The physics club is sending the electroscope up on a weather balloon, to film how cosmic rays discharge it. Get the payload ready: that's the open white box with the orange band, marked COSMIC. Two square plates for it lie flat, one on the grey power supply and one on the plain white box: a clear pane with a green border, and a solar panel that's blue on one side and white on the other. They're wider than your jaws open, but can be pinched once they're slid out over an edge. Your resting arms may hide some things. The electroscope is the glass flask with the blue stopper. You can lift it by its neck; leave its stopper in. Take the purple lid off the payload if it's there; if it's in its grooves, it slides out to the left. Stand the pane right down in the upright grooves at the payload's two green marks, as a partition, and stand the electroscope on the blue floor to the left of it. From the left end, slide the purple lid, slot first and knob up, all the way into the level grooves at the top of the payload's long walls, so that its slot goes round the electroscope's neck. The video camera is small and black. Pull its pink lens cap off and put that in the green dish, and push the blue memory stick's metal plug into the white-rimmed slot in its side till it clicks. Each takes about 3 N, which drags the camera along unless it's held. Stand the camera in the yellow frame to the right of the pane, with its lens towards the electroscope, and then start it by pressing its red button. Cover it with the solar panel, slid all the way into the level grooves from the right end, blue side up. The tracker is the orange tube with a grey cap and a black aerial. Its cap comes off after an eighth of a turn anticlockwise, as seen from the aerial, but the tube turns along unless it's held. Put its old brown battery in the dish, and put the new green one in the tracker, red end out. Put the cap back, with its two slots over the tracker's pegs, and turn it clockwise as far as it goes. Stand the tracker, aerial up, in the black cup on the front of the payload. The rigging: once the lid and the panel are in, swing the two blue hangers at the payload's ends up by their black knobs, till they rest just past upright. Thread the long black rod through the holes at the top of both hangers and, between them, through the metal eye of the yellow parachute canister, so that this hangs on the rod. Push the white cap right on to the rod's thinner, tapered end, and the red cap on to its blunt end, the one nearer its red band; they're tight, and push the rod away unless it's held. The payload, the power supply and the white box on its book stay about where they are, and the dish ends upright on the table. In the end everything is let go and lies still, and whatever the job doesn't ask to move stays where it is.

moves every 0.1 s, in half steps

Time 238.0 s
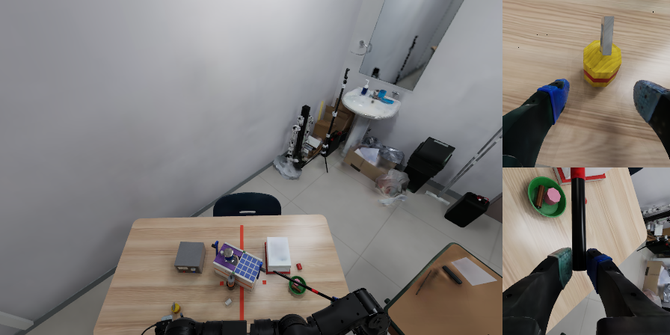C545 R591751315462558572532435569011e589674290 L422793308485551585598500518057e419716255

L492514538
L498514540e520524501
L496514536e520524499
L494514530
L501512514
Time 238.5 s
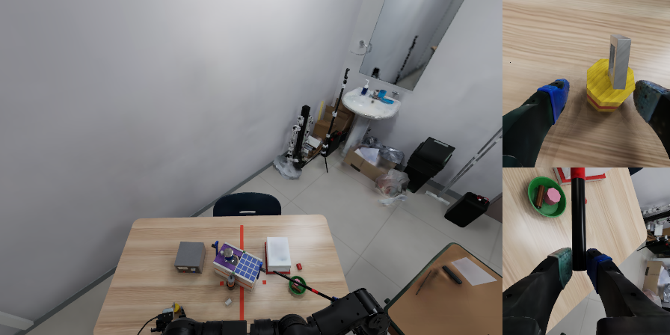C545 R591751315462558572532435569011e589674290 L420796315484551585598501518057e421720256

L503502512
L502500504
L502500504
L502500504
L502500504
hold
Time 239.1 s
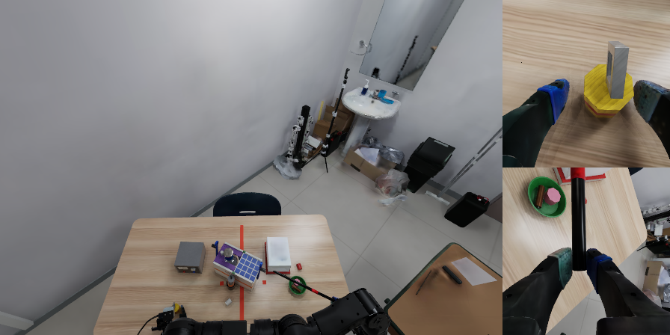C545 R591751315462558572532435569011e589674290 L420797316484550585598501518057e422720257

hold
hold
hold
L500500500500500500460
L500500500500500500460
L500500500500500500460
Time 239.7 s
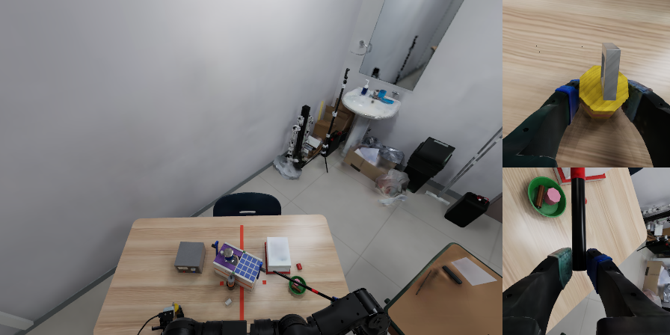C545 R591751315462558572532435569011e589674290 L420797316484550585598501518034e422720257

L500500500500500500467
L500500500500500500467
L500500500500500500467
L498480500
L500460500
L506444502500502500490
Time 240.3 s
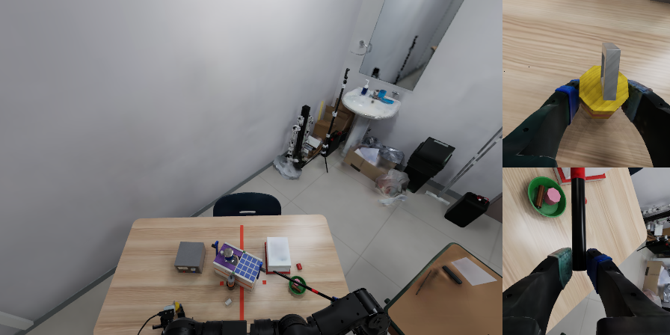C545 R591751315462558572532435569011e589674290 L422792317484550585598500518034e420717257

L510440505498506500490
Re503492484 L545442524492516500490
Re505492482 L572444542488524499490e478466509
L597438557490530495490e483478515
L599436561492528498490
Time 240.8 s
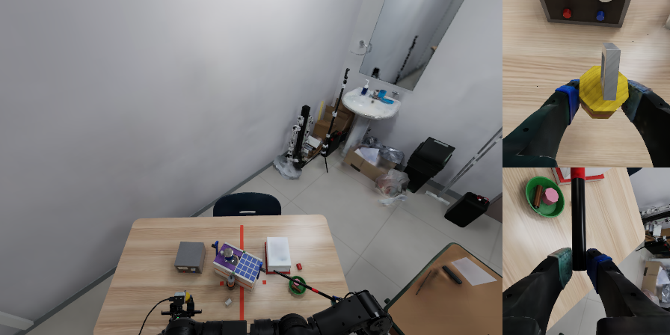C545 R592751315462558572532435569011e589673289 L438779324499558581600500502034e414710259

L601438563490530497490
L605434568492530496490
R488502505 L603432569494530496490
R473504513498500498490e498486494 L604430572496530496490
R463504516e498484494 L608430574496530494490
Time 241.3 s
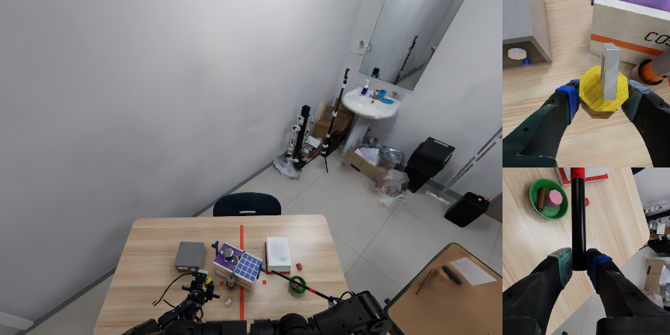C545 R589752316463559572532436570011e589672288 L462767338519568570597497477034e414712270

R465500522 L610428574496528494490
R479500513 L612426574496530494490
R490496507 L616424572496532492490
L612426574494530492490e567528602
L614428572492530494490e577516604
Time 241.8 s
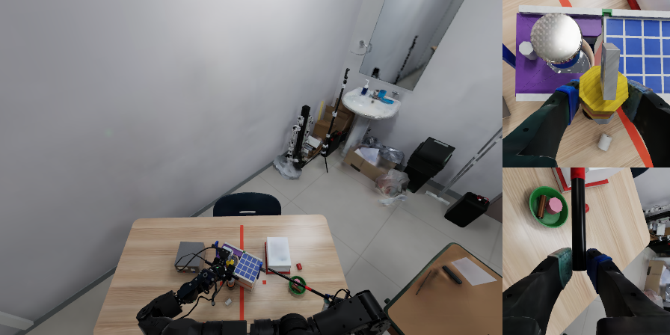C545 R585753317463559572533436570011e589671288 L487754352537575555588490453034e425719291

L611428568494526492490
Re503494486 L607428564496526492490
Re503494484 L582446546496520494490
L562458533498514496490
L533480516498508498490
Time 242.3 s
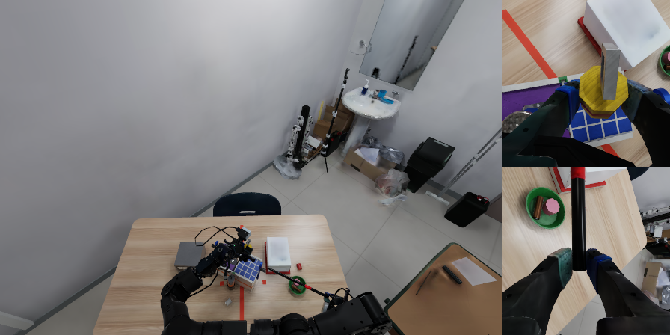C545 R585752319463559572531435569011e589670287 L506742364549575544579484440034e440717308

L514492505
hold
hold
hold
hold
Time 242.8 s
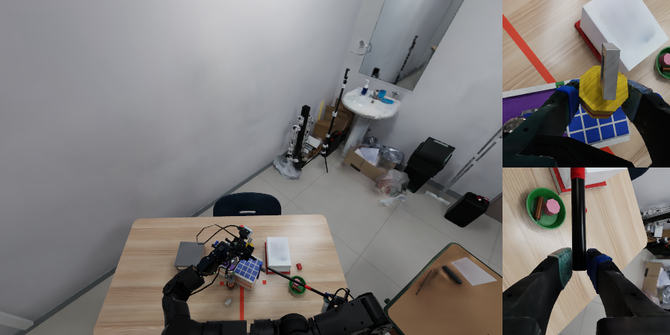C545 R585752318463559572531435569011e589670286 L507741364549575544578484440034e441717309

hold
R498504500 L500506498502500500490
R494506502500500502490 L498512496506500500490
R494506504 L496514496506498500490
R492502506 L496516494504498498490
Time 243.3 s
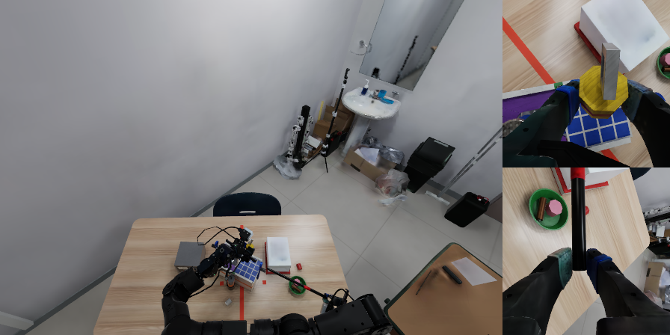C545 R584753318463559572532436569011e590671286 L507743364550574546578485439034e440718308

R488500507 L494516496506498498490
R486500507500498502490 L494516494506498500490
R488498507e501496490 L494516494506498500490
R488498507e501494488 L494516496506498498490
R489496509 L494516496506496500490
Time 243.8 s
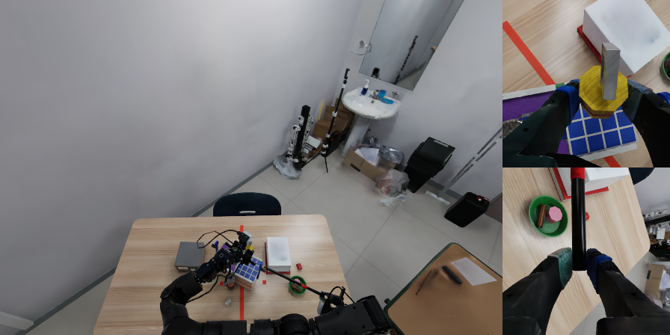C545 R581753320461559571532436570011e590670285 L506746363550570551579488439034e439720305

R488500507 L494518494506496500490
R488500507 L496516494506498498490
R488500505 L494516494
R486498507498500500490 L494516494504498500490
R486498509 L496514496508498500490
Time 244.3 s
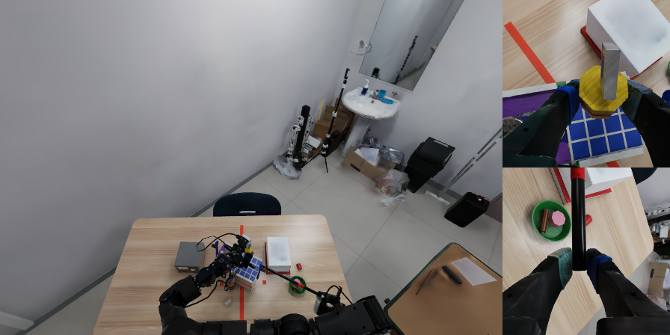C545 R579754320462560571533437570011e590670285 L506748362550568554579490440034e438722303

R487496509e501496488 L494516494506498500490
R488498507e503498486 L494516494506498498490
R488498507 L494516494506498498490
R486498505 L494518494504498500490
R488500507500498502490 L494516494506498500490
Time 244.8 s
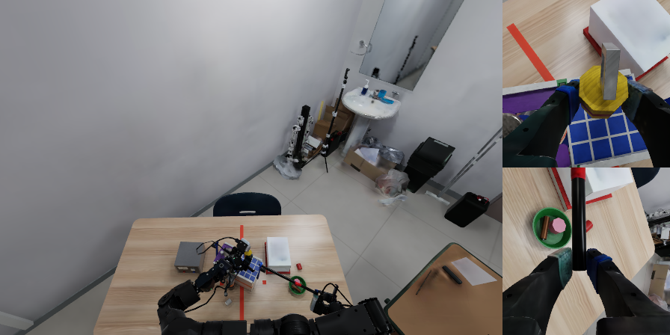C545 R575753322462560570533438571011e590669284 L505752361550564559580493440034e437724300

R487500509 L494516496506496500490
R490498507 L494516494504496500490
R488498505498500500490 L496514494506498498490
R486498507 L494516494508498498490
R488500507e503500486 L494518494
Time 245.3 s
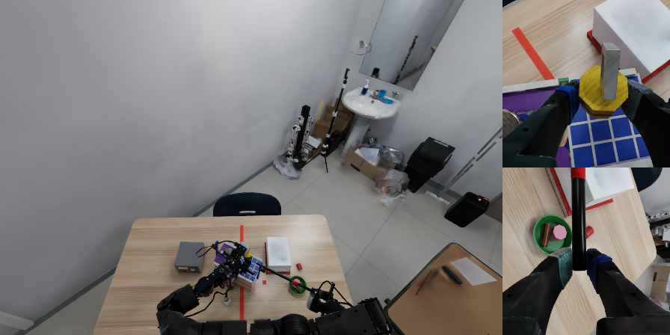C545 R572753324461560570533438572011e590669283 L505754360549560563581496441034e436725297

R490498507e503500484 L494518494504498500490
R490498507 L494514496508498500490
R488498507 L494518494506498500490
R488500507 L494520494504496500490
R486500507498500502490 L492518496506496500490
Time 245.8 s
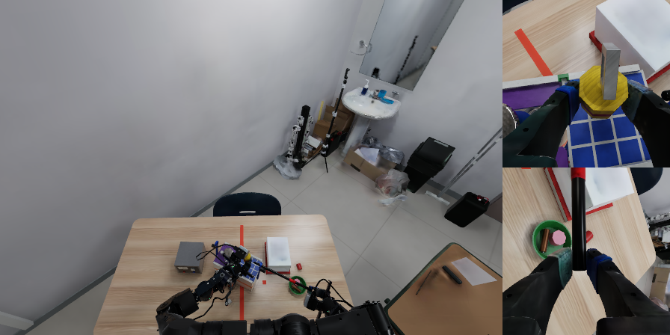C545 R569753325461560569533439572011e590669282 L504757360549555568582498442034e436727294

R488500505 L494516494
R488500507 L494518494504498500490
R488500507 L492518496506498500490
R488500507 L492518494506498500490
R494500504 L494518494506496500490
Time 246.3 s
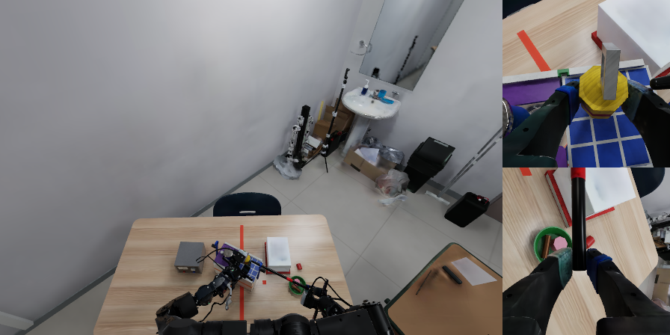C545 R567753326461561569533439572011e590669281 L503760359548551571582501443034e436728292

L494518494506496500490
Re503500488 L496516494
Re503500488 L496510496
L498504498
hold
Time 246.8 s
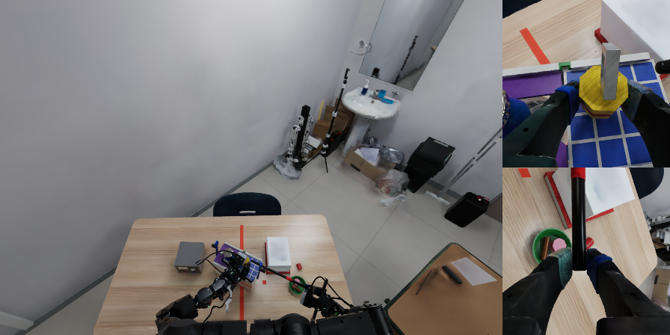C545 R566753327460560569533439572011e590670280 L503762358547550572583502444034e436729290

hold
R496500504498500498490 L496504502502498498490
R490498507 L494506504
R490500505 L494508502
R490500505
R488500507498500500490
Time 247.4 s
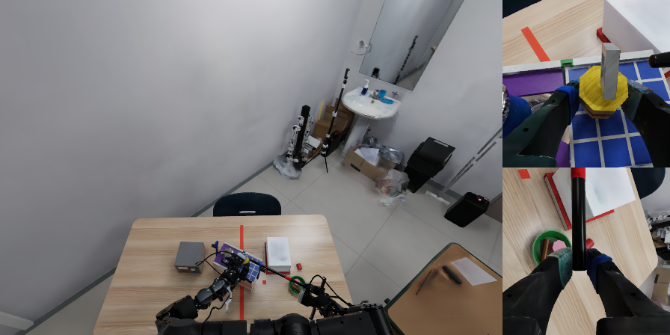C545 R565753328461561569533440573011e590670280 L502764358547549573583502445034e436729289

R486500505
R486500505
R486502505
R486502505
R486500505498500502490
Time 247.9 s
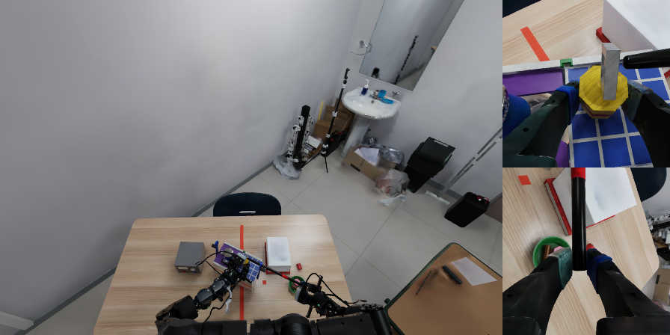C545 R562753329461562568533440573011e591670280 L502764358547549573583502445034e436729289

R486500505
R486500505
R486500505
R486500505498498500490
R486500505
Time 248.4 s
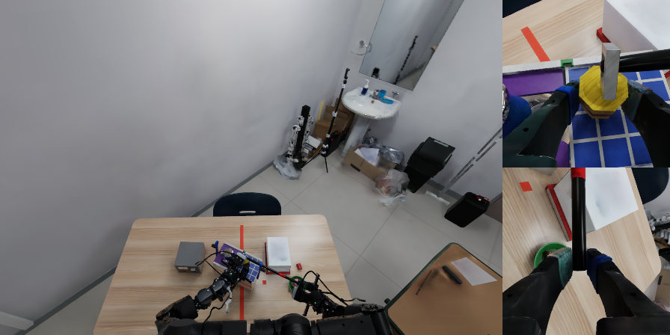C545 R559753331461562568533441574011e591671280 L502764358547549573584502445034e436729289

R486500505
R484502505
R486502505498500502490
R486500505
R486500505
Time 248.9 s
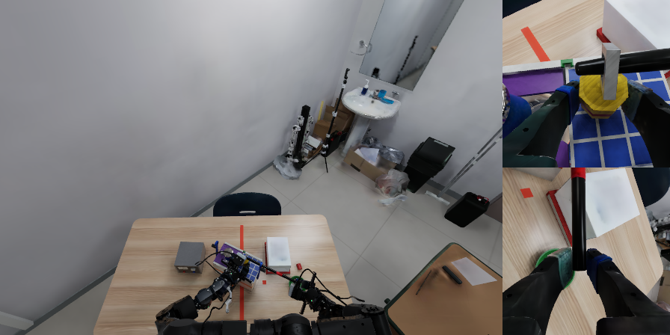C545 R556753332461563567534442574011e591673279 L502764358547549573584502445034e436729289

R486500505
R486500505
R484500505498498502490
R486500505
R492500504
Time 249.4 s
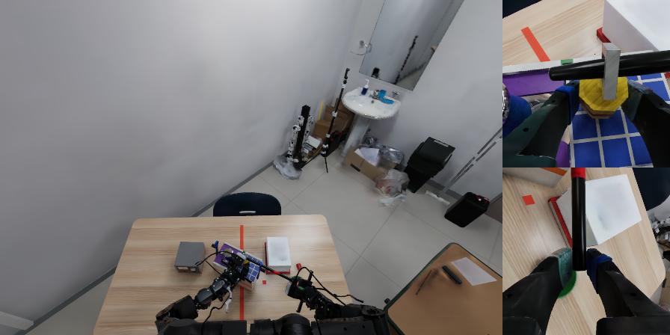C545 R553754333460563566534443575011e592675278 L502764358547549573584502445034e436729289

R496500502
hold
hold
hold
hold
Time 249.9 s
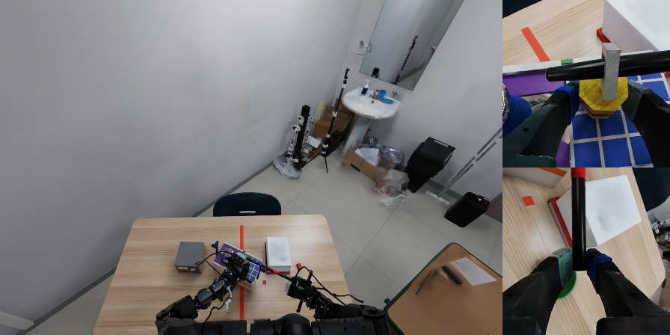C545 R553754333460563566534443575011e592676278 L502764358547549573584502445034e436729289

hold
hold
R484500507 L500498502
R467500514498500500490 L500496502498500498490
R453500520496500502490 L500496502
R445498523496500504490
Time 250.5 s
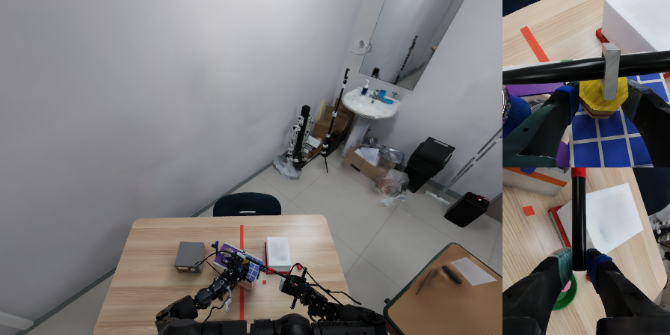C545 R546754337461564565534444576011e592682276 L502763358547549573584500445034e436729289

R441498525496500504490
R441498525
R441496525496500504490
R443496525496500504490
R447496523
